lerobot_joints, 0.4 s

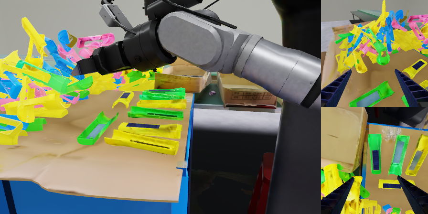R joints -98 -49 90 -79 81 -76 -63, 441 -150 128, -6 -8 -100, -42 90 -5, 103. L joints 13 12 0 -133 17 39 95, 434 217 157, 94 -16 -29, -16 -99 0, 103. Camera 25 683 261, 42 -85 -32, -90 -44 0
{"right_j1.pos": -98.4, "right_j2.pos": -48.9, "right_j3.pos": 89.7, "right_j4.pos": -78.8, "right_j5.pos": 81.1, "right_j6.pos": -75.9, "right_j7.pos": -63.5, "right_grip.pos": 100, "left_j1.pos": 12.5, "left_j2.pos": 11.6, "left_j3.pos": -0.5, "left_j4.pos": -133.1, "left_j5.pos": 17.3, "left_j6.pos": 39.3, "left_j7.pos": 95.0, "left_grip.pos": 100}

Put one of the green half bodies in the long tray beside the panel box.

{"right_j1.pos": -98.5, "right_j2.pos": -48.9, "right_j3.pos": 89.7, "right_j4.pos": -78.8, "right_j5.pos": 81.4, "right_j6.pos": -76.0, "right_j7.pos": -63.5, "right_grip.pos": 97, "left_j1.pos": 12.5, "left_j2.pos": 11.6, "left_j3.pos": -0.5, "left_j4.pos": -133.1, "left_j5.pos": 17.3, "left_j6.pos": 39.3, "left_j7.pos": 95.0, "left_grip.pos": 100}
